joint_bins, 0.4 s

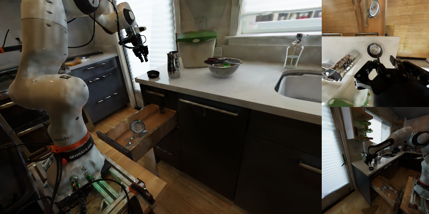R joints 23 25 3 -87 -15 115 33, 648 263 116, 13 -16 -98, 3 99 -16, 40. Camera -100 -567 370, 62 61 -50, 64 -76 -13

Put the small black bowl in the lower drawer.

127 132 127 123 127 137 128 118
